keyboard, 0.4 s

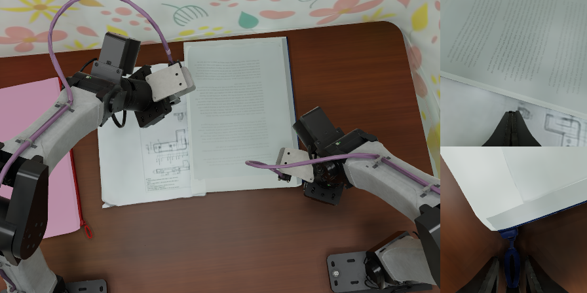R 201 1005 187, 0 100 0, 31 0 95, 21. L -92 945 344, 57 79 20, 35 -1 -94, 0. Camera 1018, 0 97 25, 100 0 0

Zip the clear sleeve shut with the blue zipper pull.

R> d1 r9 s8 x21 L> d6 f1 w2
